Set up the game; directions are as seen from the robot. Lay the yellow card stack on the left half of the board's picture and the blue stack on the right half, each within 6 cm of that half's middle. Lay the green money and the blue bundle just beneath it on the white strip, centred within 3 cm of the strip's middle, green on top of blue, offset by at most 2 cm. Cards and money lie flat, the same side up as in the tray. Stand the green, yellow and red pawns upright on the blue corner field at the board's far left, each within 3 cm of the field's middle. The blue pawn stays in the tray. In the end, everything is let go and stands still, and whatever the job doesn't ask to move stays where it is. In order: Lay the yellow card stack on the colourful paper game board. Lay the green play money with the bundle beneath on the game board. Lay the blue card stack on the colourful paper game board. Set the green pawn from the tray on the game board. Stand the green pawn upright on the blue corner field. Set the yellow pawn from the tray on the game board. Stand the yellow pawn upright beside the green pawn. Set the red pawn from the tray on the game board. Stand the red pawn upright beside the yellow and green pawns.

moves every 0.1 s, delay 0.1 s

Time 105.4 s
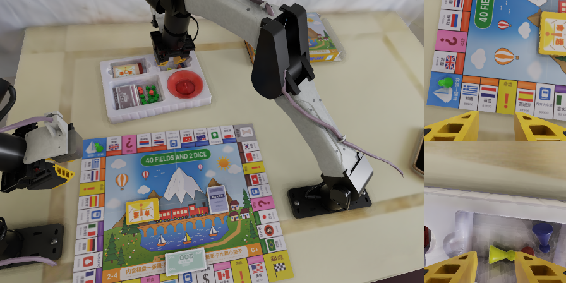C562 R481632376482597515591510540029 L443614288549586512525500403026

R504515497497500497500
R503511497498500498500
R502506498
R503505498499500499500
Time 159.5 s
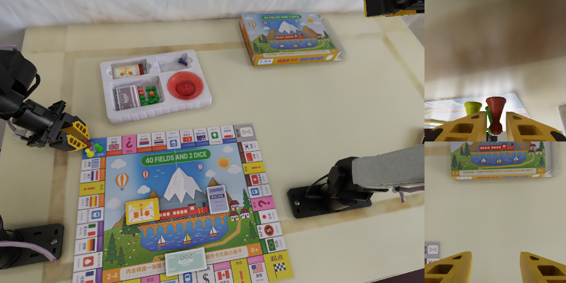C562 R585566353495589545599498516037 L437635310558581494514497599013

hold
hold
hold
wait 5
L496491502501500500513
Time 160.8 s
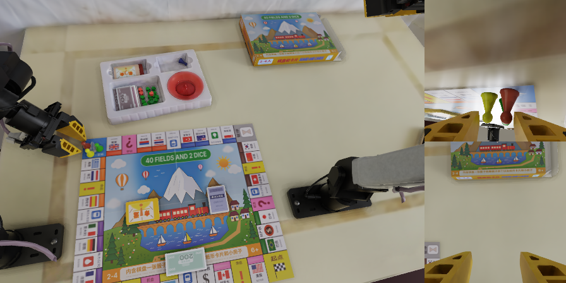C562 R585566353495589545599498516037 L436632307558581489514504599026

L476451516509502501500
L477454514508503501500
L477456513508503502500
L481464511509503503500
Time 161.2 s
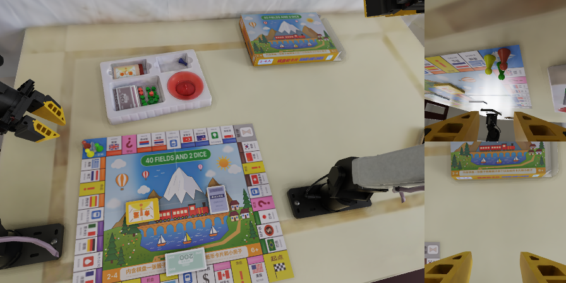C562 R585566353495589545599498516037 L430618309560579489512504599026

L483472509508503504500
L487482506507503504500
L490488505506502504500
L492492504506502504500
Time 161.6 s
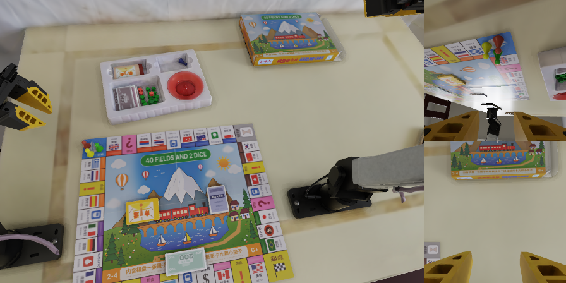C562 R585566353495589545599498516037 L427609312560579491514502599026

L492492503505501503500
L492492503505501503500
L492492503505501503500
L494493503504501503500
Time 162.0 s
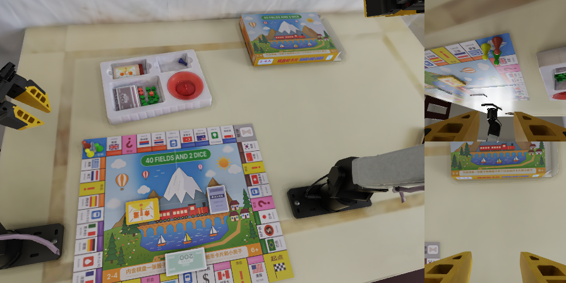C562 R585566353495589545599498516037 L426609312560580491514500599026

L496495502503501502500
L498498501
hold
hold
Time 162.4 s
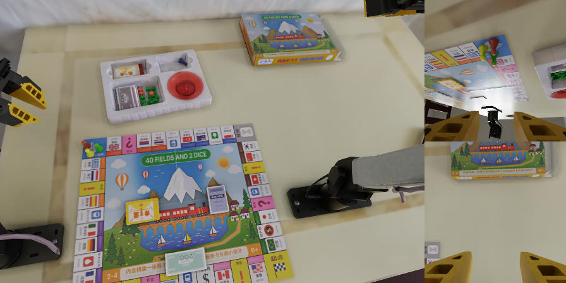C562 R585566353495589545599498516037 L425608312558581493515497599026

hold
hold
hold
hold
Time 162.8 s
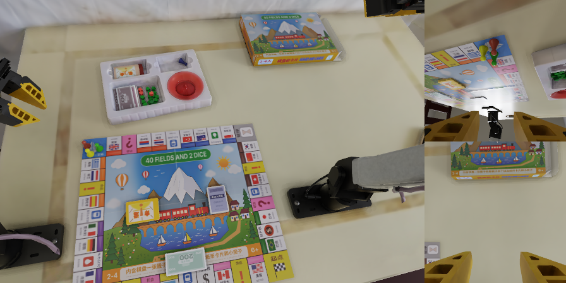C562 R585566353495589545599498516037 L425608312558581493515497599026

hold
hold
hold
hold
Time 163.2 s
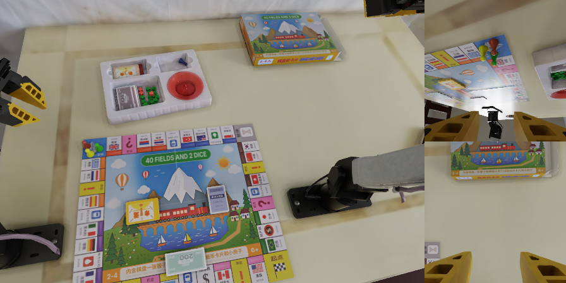C562 R585566353495589545599498516037 L425608313558581493515497599026

hold
hold
hold
hold
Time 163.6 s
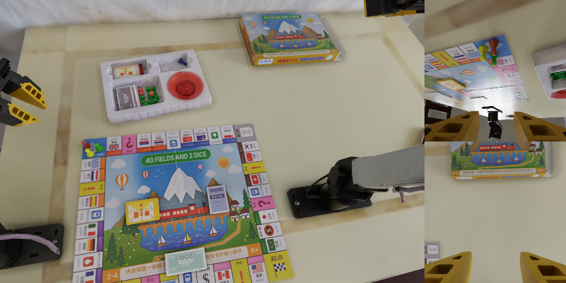C562 R585566353495589545599498516037 L425608313558581493515497599026

done
